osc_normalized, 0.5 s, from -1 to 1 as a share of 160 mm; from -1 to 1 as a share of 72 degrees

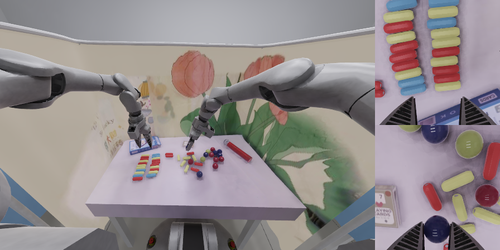R 487 34 77, 13 34 -93, -99 14 -8, 34. L 453 306 104, 15 1 -99, -2 100 0, 60. Base. Camera -122 25 579, 88 2 -48, 3 -100 1

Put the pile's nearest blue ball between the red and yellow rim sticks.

[0.073, 0.204, -0.194, 0.000, -0.002, 0.028, 0.51, 0.000, 0.000, 0.000, 0.000, 0.000, 0.000, 0.01, 0.000, 0.000, 0.000]
